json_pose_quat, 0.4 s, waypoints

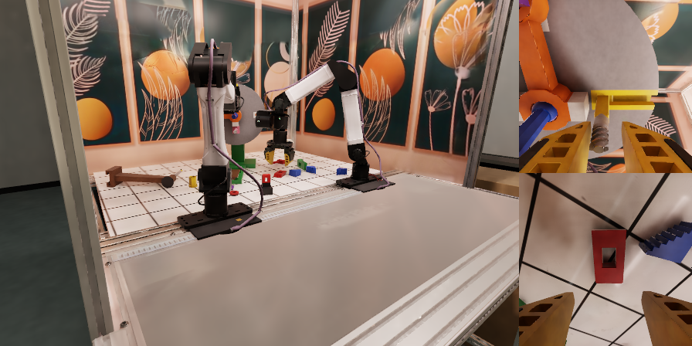R 244 -96 59, 2 1 -100, -86 -51 -2, 59. L 386 34 311, 83 -56 0, 1 2 100, 25. Camera -667 608 328, 80 -54 -26, -55 -83 0
{"right": {"position": [0.244, -0.096, 0.059], "rotation": [0.011, -0.869, 0.494, -0.004], "gripper": 0.059}, "left": {"position": [0.386, 0.034, 0.311], "rotation": [0.629, 0.620, 0.336, 0.325], "gripper": 0.025}}

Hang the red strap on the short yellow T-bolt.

{"right": {"position": [0.243, -0.095, 0.035], "rotation": [0.002, -0.870, 0.494, -0.001], "gripper": 0.060}, "left": {"rotation": [0.629, 0.620, 0.337, 0.326], "gripper": 0.026}}
